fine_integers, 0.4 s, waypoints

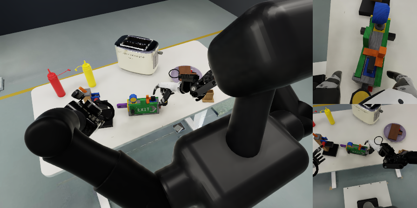R 472 -38 93, 10 69 -72, 99 -15 0, 71, tips -21 100 188, -18 185 200, -34 117 152, -55 123 145, -76 129 139. L 494 254 172, 86 -50 -10, 17 47 -86, 70, tips 19 114 170, 20 214 181, 30 145 130, 52 150 125, 74 154 119. Camera -105 274 811, 58 -31 -75, -47 -88 0
47190,-3789,9259,-19147,-16563,-7796,7148,-2107,9983,18847,-1782,18548,20023,-3385,11739,15184,-5492,12318,14519,-7602,12927,13943,49391,25443,17157,-4778,17531,-11630,7028,1905,11402,16962,2027,21419,18093,3033,14527,13037,5216,15008,12476,7355,15397,11906

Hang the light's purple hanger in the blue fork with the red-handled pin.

48283,-3003,7901,-18671,-16876,-7726,7857,-2107,10023,18844,-1793,18510,20036,-3385,11739,15184,-5492,12318,14518,-7601,12927,13942,49382,25473,17056,-4774,17526,-11638,3689,2024,12648,17131,2213,19959,18317,3033,14527,13037,5216,15008,12475,7353,15396,11899
